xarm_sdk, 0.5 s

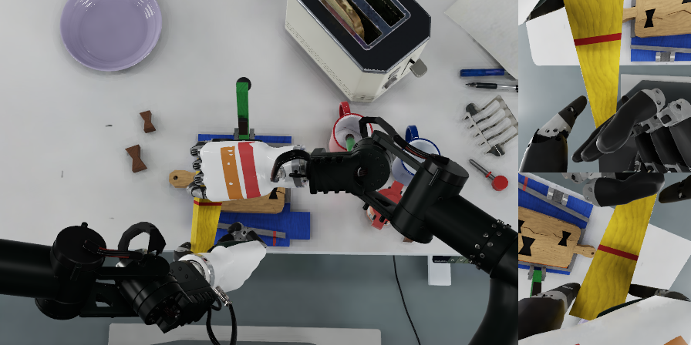R 379 39 270, -1 38 -92, -37 86 36, 44, tips -51 101 197, -57 163 213, -54 106 159, -75 108 152, -95 111 146. L 281 48 241, 19 46 -87, -3 -88 -47, 39, tips 34 106 189, 38 178 197, 42 129 142, 58 138 132, 77 145 123. Camera 166 -37 1260, 22 1 -97, 3 -100 0
right.set_servo_cartesian([379.1, 38.6, 270.0, 158.7, 7.9, -159.8])
right.set_gripper_position(385)
right.move_thumb(-51.4, 100.5, 197.2)
right.move_index(-57.2, 163.3, 213.1)
right.move_middle(-54.5, 106.2, 158.5)
right.move_ring(-75.0, 107.6, 151.6)
right.move_little(-95.5, 111.2, 145.7)
left.set_servo_cartesian([281.4, 48.4, 241.0, -151.3, -9.1, -6.8])
left.set_gripper_position(323)
left.move_thumb(34.0, 106.4, 188.6)
left.move_index(38.1, 177.8, 196.9)
left.move_middle(42.2, 128.8, 141.8)
left.move_ring(57.6, 137.9, 132.1)
left.move_little(77.0, 145.4, 122.8)

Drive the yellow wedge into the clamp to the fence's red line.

right.set_servo_cartesian([378.5, 36.9, 268.6, 158.5, 7.5, -160.8])
right.set_gripper_position(0)
left.set_servo_cartesian([276.3, 42.9, 256.4, -151.4, -8.5, -6.4])
left.set_gripper_position(378)
left.move_thumb(34.0, 106.9, 188.6)
left.move_index(38.2, 177.3, 196.9)
left.move_ring(57.6, 137.9, 132.0)
